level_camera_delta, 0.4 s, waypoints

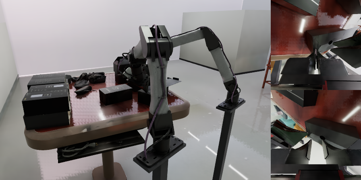R 100 364 1061, -46 83 -31, 53 53 66, 40. L 55 383 996, 12 84 52, 55 -50 67, 0. Camera 469, 0 36 93, 100 1 0

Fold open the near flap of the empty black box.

R497519495500502498499 L498516497495500501500
